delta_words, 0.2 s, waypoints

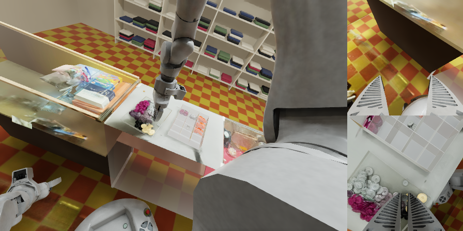R 57 529 479, -1 100 0, 23 0 -97, 15. L -393 832 211, -24 87 42, 87 1 48, 119. Base. Head -34 52. Camera 586, 20 70 69, 96 -27 0

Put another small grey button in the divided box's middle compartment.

R left 1 up 11 close 4 L right 0 B500500500
